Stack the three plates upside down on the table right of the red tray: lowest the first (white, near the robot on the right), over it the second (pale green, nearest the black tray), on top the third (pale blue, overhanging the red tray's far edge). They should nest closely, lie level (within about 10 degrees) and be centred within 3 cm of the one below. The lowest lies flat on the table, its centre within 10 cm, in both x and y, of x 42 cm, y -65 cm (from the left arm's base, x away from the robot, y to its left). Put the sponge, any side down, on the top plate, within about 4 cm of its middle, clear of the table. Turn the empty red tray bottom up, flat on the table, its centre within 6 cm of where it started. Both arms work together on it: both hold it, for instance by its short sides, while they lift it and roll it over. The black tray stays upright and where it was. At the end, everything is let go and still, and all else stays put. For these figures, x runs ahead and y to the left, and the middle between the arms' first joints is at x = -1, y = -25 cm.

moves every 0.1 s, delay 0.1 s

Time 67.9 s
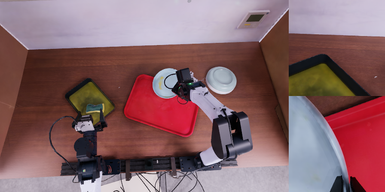C569 R547711338506592539584516449004 L434686301486509599599500514096

R506468525500479475496
R504467526500478473496
R502465526499477472496
R499463527499477472496
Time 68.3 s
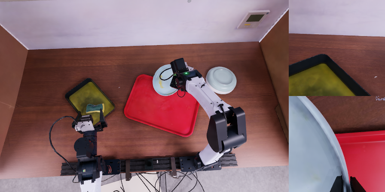C569 R546702345520590538595492469004 L434686301486509599599500514096

R498462528499477472496
R497463528500476472496
R496464529500476472496
R512468530501479476496
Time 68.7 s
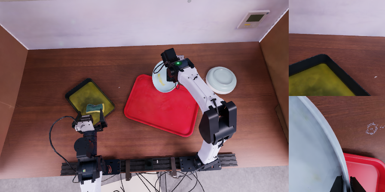C569 R543691354533584543594466494004 L434686301486509599599500514096

R529472532503482480496
R549475531505485485496
R565475532507487488496
R575476525508487488496
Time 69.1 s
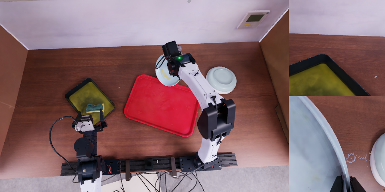C569 R549686364536577552589454507004 L434686301486509599599500514096

R575474517508485488496
R571471515510481486496
R568470514512479483496
R565474511512477478496
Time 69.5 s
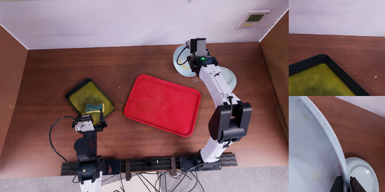C569 R574680375538564567582443508004 L434686301486509599599500514096

R561478509511476473496
R557480504509478468496
R554481500508479465496
R552482494508482461496
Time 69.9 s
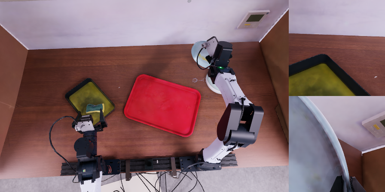C569 R600674381539536584558419508004 L434686301486509599599500514096

R552486489507485459496
R547504484503489460496
R541522483500492463496
R527547485495494472496
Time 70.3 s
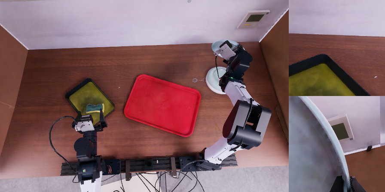C569 R616666379541508591524403497004 L434686301486509599599500514096

R516560486493496480496
R505553490494496489496
R501542493496497494496
R501526494498498497496
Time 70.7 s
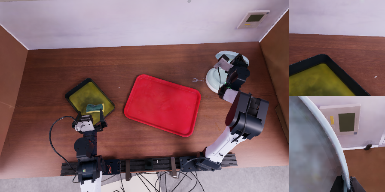C569 R621684376539503592504400502004 L434686301486509599599500514096

R502519494
R502514493
R502511493
R502507493
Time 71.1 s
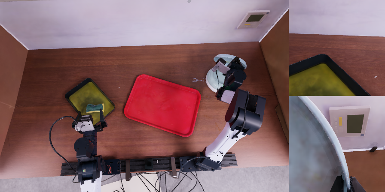C569 R621688376539503592503400502004 L434686301486509599599500514096

R502504493
R502504493
R502504493
R502504493
R503503495
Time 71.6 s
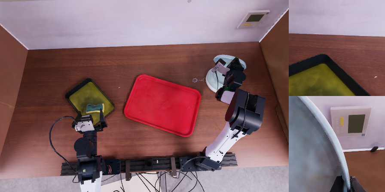C569 R621689375539503592503400502004 L434686301486509599599500514096

R502501497
R501499498
hold
hold
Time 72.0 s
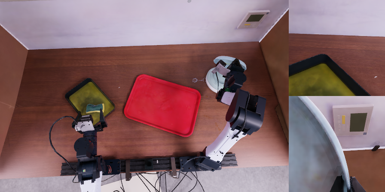C569 R622690374538503592503400503004 L434686301486509599599500514096

R501498500
R500498500
R500496500501500500514
R500495500501500500508
R500494500500500500511
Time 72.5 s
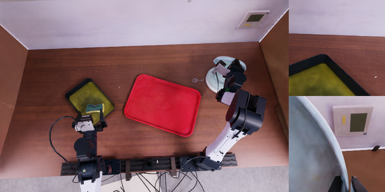C569 R622689374538503592502400502014 L434686301486509599599500514096

R500494500
R496498495
R493501490499500501500
R488506483498500501500
